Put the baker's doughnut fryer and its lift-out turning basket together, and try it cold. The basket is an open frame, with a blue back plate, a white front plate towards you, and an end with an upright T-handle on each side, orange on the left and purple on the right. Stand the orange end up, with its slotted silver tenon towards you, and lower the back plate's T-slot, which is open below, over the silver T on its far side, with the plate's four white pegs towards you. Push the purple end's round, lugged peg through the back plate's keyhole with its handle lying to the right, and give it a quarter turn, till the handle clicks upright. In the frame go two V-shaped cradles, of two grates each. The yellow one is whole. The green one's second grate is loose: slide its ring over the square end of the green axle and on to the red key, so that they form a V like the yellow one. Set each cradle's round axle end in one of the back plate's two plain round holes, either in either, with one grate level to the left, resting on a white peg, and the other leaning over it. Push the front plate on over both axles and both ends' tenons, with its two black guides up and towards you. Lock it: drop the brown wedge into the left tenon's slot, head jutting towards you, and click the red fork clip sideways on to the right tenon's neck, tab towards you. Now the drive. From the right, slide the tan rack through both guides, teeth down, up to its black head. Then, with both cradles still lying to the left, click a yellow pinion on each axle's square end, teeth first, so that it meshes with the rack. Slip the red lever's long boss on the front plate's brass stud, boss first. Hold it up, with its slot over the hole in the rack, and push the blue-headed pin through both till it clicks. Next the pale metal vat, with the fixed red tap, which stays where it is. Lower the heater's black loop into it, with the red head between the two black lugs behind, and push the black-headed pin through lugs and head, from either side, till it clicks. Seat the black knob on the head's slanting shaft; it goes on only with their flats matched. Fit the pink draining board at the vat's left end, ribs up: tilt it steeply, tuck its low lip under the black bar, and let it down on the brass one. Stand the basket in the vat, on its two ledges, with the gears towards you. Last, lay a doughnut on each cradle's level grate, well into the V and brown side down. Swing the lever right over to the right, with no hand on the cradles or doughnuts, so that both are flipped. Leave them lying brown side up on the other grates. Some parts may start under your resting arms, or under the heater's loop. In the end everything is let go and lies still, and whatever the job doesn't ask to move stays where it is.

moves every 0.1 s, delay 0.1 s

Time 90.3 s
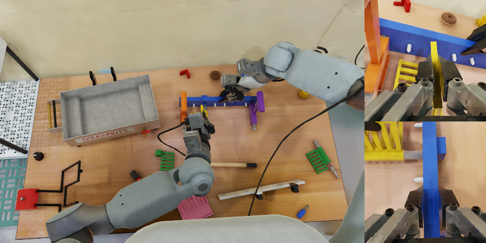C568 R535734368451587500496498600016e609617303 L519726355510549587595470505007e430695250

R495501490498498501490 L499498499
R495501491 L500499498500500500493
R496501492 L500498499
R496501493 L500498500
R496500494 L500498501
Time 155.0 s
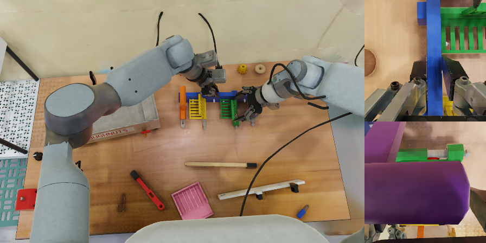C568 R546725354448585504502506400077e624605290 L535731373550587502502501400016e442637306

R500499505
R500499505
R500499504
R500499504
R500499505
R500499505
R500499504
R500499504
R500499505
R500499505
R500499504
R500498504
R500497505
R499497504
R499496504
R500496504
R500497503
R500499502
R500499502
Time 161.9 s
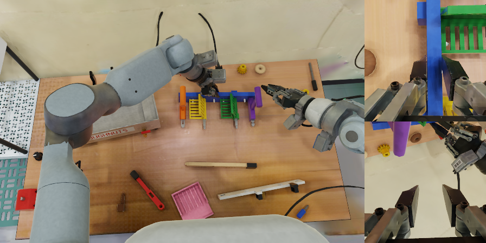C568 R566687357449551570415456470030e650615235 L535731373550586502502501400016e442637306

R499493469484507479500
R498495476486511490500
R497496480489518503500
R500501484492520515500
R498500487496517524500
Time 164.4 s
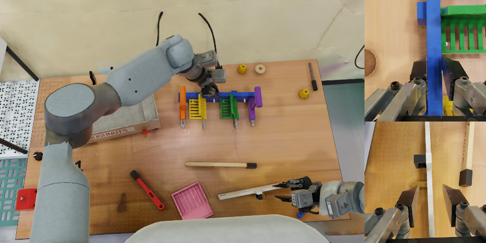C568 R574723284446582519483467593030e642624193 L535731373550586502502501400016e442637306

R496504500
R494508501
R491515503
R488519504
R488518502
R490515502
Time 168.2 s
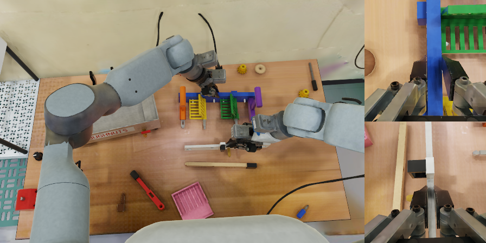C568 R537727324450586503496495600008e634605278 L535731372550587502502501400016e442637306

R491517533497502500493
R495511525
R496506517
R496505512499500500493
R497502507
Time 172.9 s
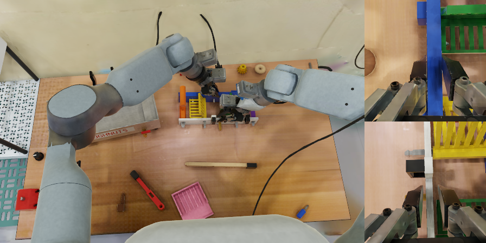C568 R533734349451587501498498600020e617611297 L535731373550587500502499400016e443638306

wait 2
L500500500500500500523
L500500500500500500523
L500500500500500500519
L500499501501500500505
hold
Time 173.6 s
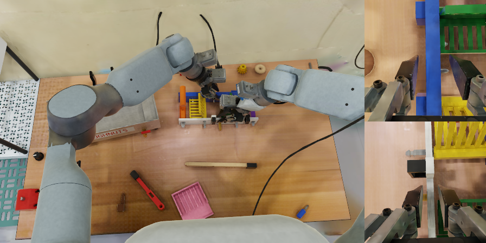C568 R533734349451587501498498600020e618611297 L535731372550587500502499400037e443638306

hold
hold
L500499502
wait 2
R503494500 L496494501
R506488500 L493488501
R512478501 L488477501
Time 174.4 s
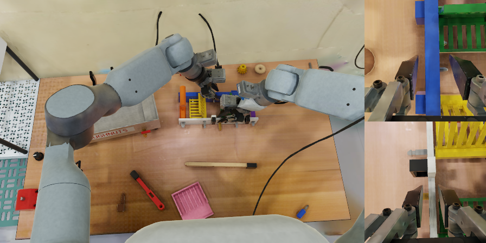C568 R534733348451587500498498600020e619610296 L534730372550587501502500400037e441637306

R516472500 L485470500
R513462501 L482464495501503500478
R508454501 L480461488501505501478
R506443502 L473461474503511502485
R506436502 L465462464504515504500
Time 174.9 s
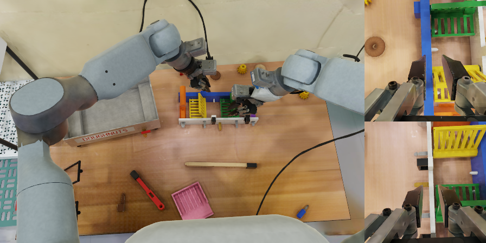C568 R541715348452588500498499600020e625602288 L524714369549587499497501400017e429628304

R508432503 L460471455505519505500
R510432503 L460478450506523505500e458481480
R519438504 L458488446506525506500e461487478
R527443504 L460492445506526506500
R527493506e506496489 L460497445507528507500
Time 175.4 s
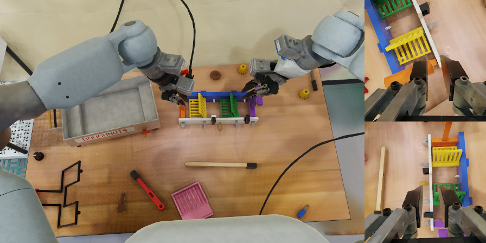C568 R548683348451587499497499600020e631592277 L503703346538592492461509408016e407617294

R523539507e502509501 L459502444507529508500
R517560498 L459506443507530508500
R510553499 L459508443507530508500
R504535500 L459512443507529508500
R502524499 L461515443507528507500e472501468
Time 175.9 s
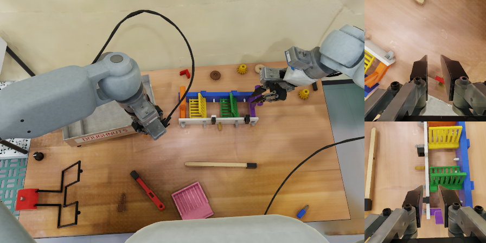C568 R556699350451587501498498600020e633596277 L481705320519598491419510442016e392610280

R500510502 L462519443505526506500e473506466
R501504501 L463521442505525506500
L463526443504523506500
L466529443503520505500
L470531450502515504500
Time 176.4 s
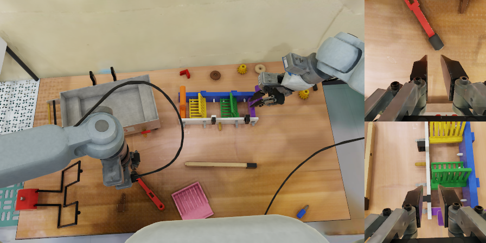C568 R556703349451587500498498600020e632597278 L459717292503600500401502487016e379613260

L476531456500512503500
L485524470499507501500
L491517480499503500500
L496509491
L499504494
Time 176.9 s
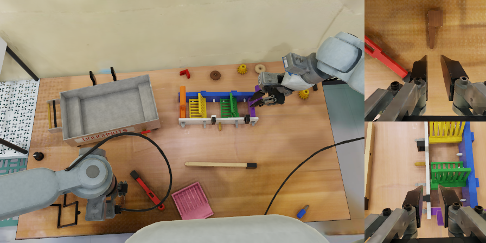C568 R556703350451587501498498600020e632597278 L452727281500600501400500498016e375617249

L500501498
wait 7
L500505499
L501510499
L501518499
L500523500
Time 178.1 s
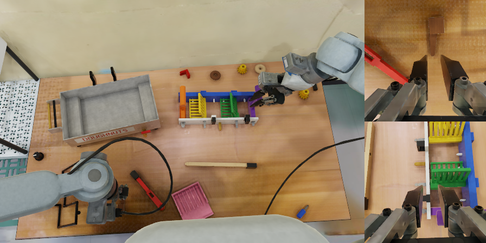C568 R556703350451587501498498600020e632597278 L452730279501600501400501499016e375618250

L498522499499500501500
L498519500
L498515501
L498513500e501509501
L498508501e500507500
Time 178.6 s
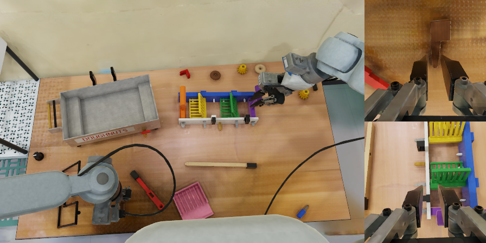C568 R556703350451587501498498600020e632597278 L453740279500600500400500500016e377621255

L499504502
L499502503500500500484
L500501502500500500484
L499500502500500500491
L499500502500499500491
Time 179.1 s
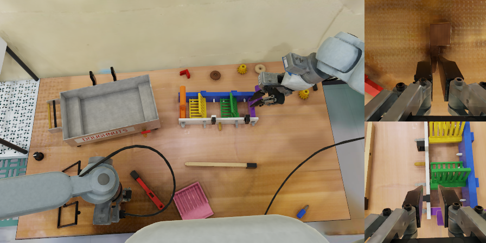C568 R556703350451587501498498600020e632597278 L452741278500600499400500500009e377623255

L499500503501499500491
L499500503
L499500502
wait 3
R495498498501499500500 L499493501
R489497495502498500500 L500486501
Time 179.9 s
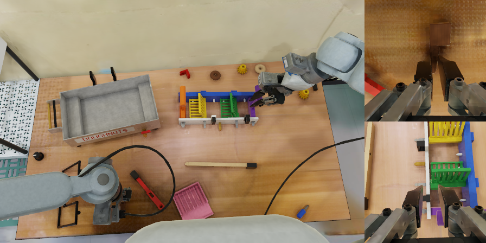C568 R556703350451587501498498600020e632597278 L452741279500600500400500499009e377622254

R476492487507494498505 L504473505499498498491
R467488482511491496505 L506464509498497497491
R457484474517485496500 L512458525496488490491
R454484472522481494500 L519457536493480484491e494493482
R454484471522480494500 L516464547492475483491e495499486
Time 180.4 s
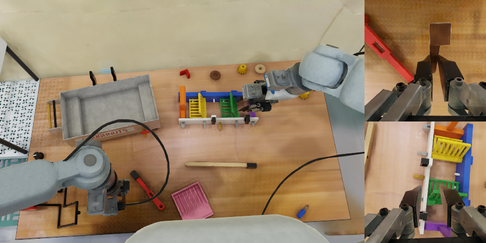C568 R543699344456589513481476595024e633594276 L456726282511599493402510486009e374618249

R457486472522480494500 L515471545491474482491
R461488474522480493500 L514478541490474481491
R461489473522480493500 L513481541490474481491
R462490476522480493500 L513483541490474482491
R462491476522480493500 L514484540490473482491
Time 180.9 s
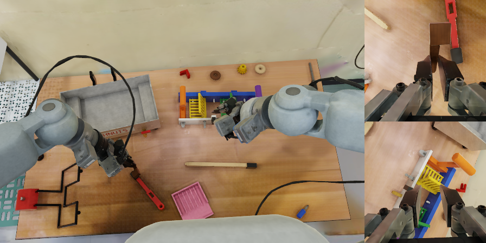C568 R524692334458583537447445565024e630589277 L466712302549586490427534441009e373618245

R462492477522481493500 L516484541490474481491
R461493476522481492500 L517484543489475481491
R456495476521480492500e450482541 L517485545490477484491e504514509
R452496477521480493500 L518485545492480486491e505516511
R454501484518484494500 L515487532495488490491
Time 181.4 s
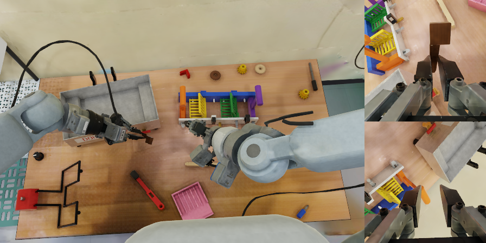C568 R503687325451569554425435515024e615585291 L475703324576564505474537411009e374621247

R457505489514489495500e510623529 L508492520498495496491
R468504500510496499500e505600519 L504495510
R476504505506499500500e494563512 L503497504
R489505502 L502497502
R497500501 L501497502
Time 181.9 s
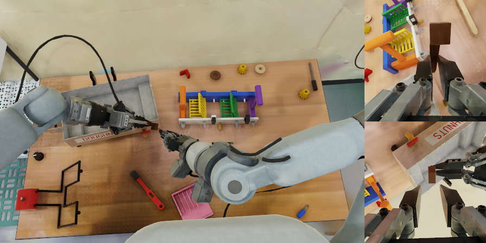C568 R487689321447561558421440491024e610614302 L477701331579560509484536408009e375624250

L501497501
L502497501
L502497501
L502497501
L502497501
L501497501
L501498501
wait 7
R497503503
R495506506
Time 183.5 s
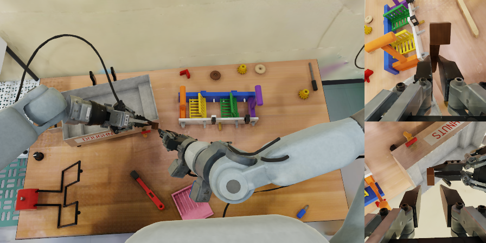C568 R487689321447561558421440491024e609616303 L478700331580560509484536408009e375624251

R490511510500501500500e493524504
R486515513e491532505
R487516512
R490513512
R492509510e497524499
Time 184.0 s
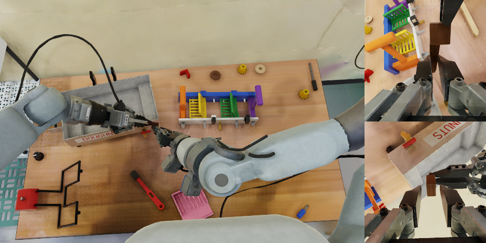C568 R482695326447562559421440492024e606624304 L478700331580560509484536408009e375624251

R493508508e499528496
R497507505
R498503504
R498501502500500500475e502519494
R498501501500500500475e503524492
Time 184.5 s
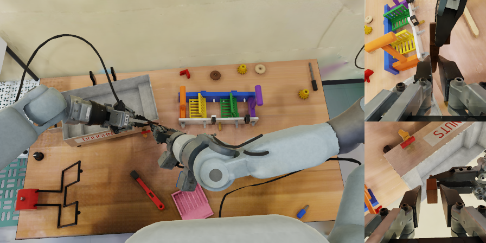C568 R479697329447561559421440492020e606632303 L478700331580560509484536408009e375624251

R500502500499501500485
R500501500500500500489
R500501500500500500489
R500501500500500500489
L500500500500500500514
L500500500500500500513
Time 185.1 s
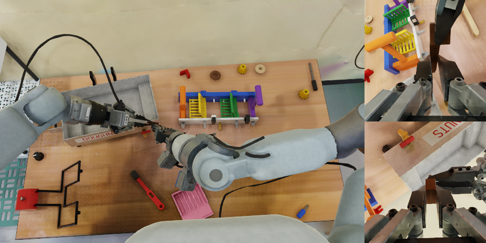C568 R479697329447561559421440492012e607637302 L478700331580560510484536408010e375624251

L500500500500500500510
hold
hold
hold
L495496499
L489492499
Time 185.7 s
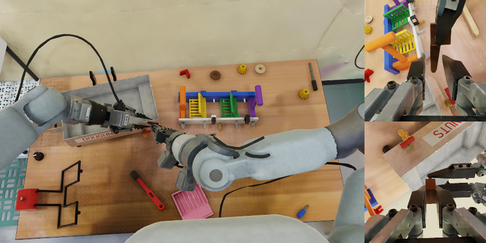C568 R479697329447561559421440492012e607637301 L477700331580560509484536408020e375623250

Re502515494 L479485499
Re503519492 L473480498
R505504502498501499490 L472478509499492499500
R508506506498500497490 L474478518499486499500
R519512513494499489490 L485482529495478499500
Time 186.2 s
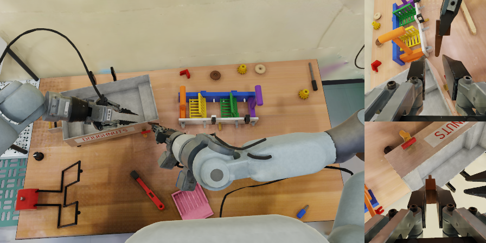C568 R480699329448563558420441492012e607641300 L467692333580559514491535407020e373621243

R527516519490499483490e500485505 L496485539490472499500
R530515526489499479490e490480512 L504490539489473498500
R529518525487498476490 L506491539490476497500e504509512
R527520526486498474490 L506495528494485498500e504510512
R528523527486499474490 L504497518498493498500
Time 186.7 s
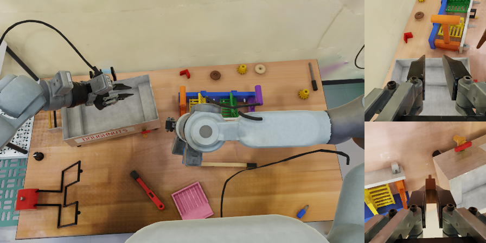C568 R494710336474588539404473497012e603633305 L464685352569560539535519408020e373621243

R522527524490499480490e464476520 L500500508498497499500
R518530521493500486490e470478515 L498502503
R513524514497500492490
R505516508499501497490
R501508501e495495502
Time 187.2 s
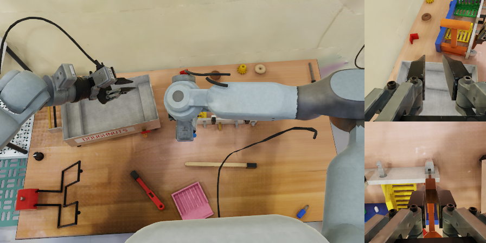C568 R502723345499596526400499498012e589625312 L465684356568560541539517410020e374622245

R499503499e497493502
R500498502
hold
hold
hold
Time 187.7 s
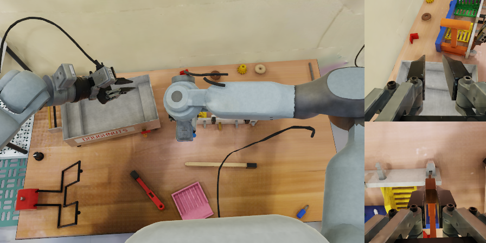C568 R502724345499597526400500498012e587624312 L465684356568560541539517410020e374622245

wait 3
R500501500
R499502500
R500504500
R500506500e497492502
R501505500e497490502
R501502502
R501504501
R500504500
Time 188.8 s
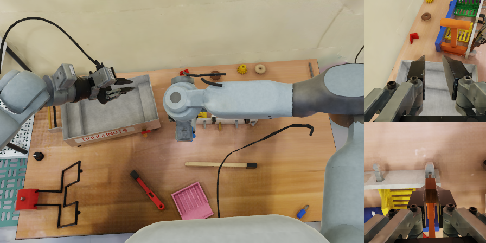C568 R502726345499597526400500498012e586622313 L465685356568560541539517410020e374622245

R500505499
R500505499
R500506499e498496501
R500506500e497495501
R501505501
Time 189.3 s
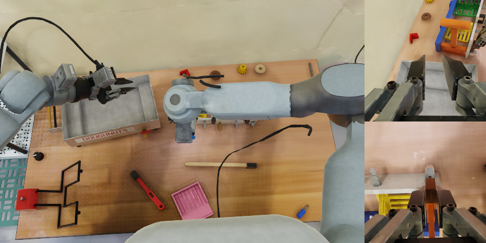C568 R502728345499597526400500498012e585622313 L465685356568560541539517410020e374622245

R501505501
R501504500
R500503499
hold
hold
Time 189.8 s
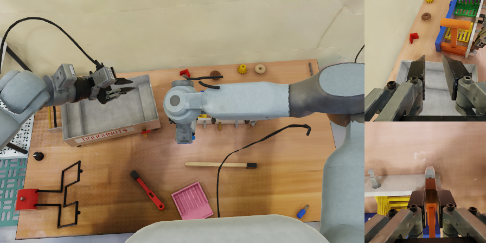C568 R502730345499597526400500498012e585622313 L465685356568560541539517410020e374622245

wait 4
R500500500500500501523
R500500500500500501523
R501500500500501500519
R501500500500500500506
hold
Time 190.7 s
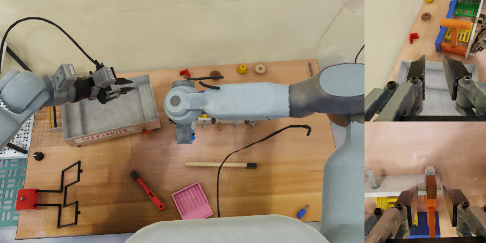C568 R502730345499597526400499498033e585622313 L465685356568560541539517410020e374622245

hold
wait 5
R500493498
R500487496
R499475494
R499467493
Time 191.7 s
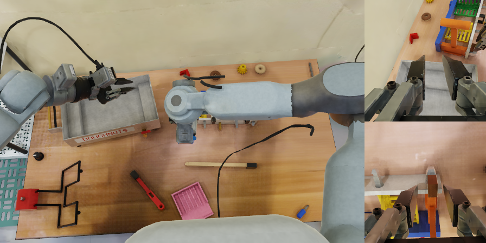C568 R502727344499597526400500498033e587620313 L465685356568560541539517410020e374622245

R516467499500502501500e518471494
R533472506500503502500e532470487
R542479513499515507500
R537484512498525514500
R530488514498529517500
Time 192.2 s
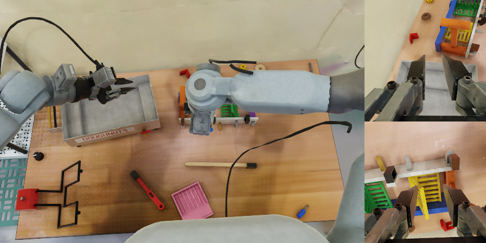C568 R515713346495597524401492513033e601611307 L465685356568560541539517410020e374622245

R525492513497529517500
R520495514497528517500
R518496517497529516500e527509477
R515499517497529516500e522510480
R515500519498529516500
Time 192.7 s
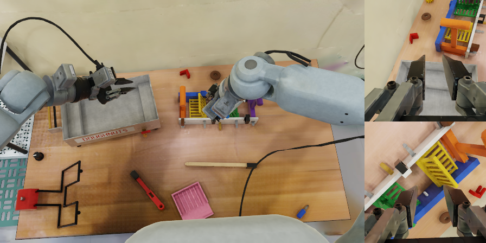C568 R526710354478594526428467561033e620616295 L465685356568560541539517410020e374622245

R514502519497529516500
R511503520497528516500
R509504521497529517500
R508506520497529517500
R505508520497529516500
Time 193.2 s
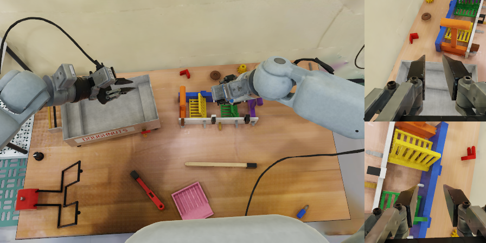C568 R531711364466587535481457588033e628625286 L465685356568560541539517410020e374622245

R503509520497529516500e501518494
R500510520497528516500e499519496
R500511520497528515500
R495513518496528516500
R491513517496528517500
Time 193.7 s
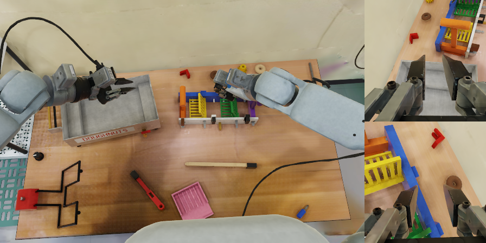C568 R531715374463579550541466585033e628638282 L465685356568560541539517410020e374622245

R489514518497529516500e485526505
R486515518497528516500
R480517519497528516500
R478519520496528517500
R470521518497520513500e466520519
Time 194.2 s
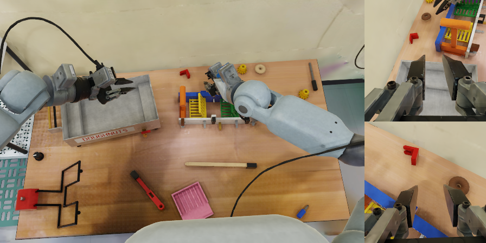C568 R523722384470572563585490552033e619653284 L465685356568560541539517410020e374622245

R468523519498514508500e464509525
R476517515500506502500
R484512509
R495506505
R497501502e497496505
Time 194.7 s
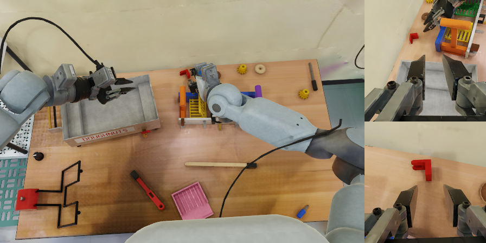C568 R511730390474570566593500537033e605660291 L465685356568560541539517410020e374622245

Re500495504
hold
hold
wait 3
R499504503
R498507506
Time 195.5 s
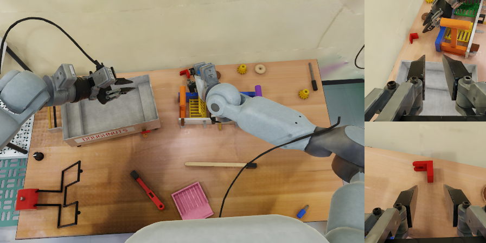C568 R510730391474570566593500537033e604659292 L465685356568560541539517410020e374622245

R495512512
R493516516
R495516515e485496512
R497514512e488494511
R498510511
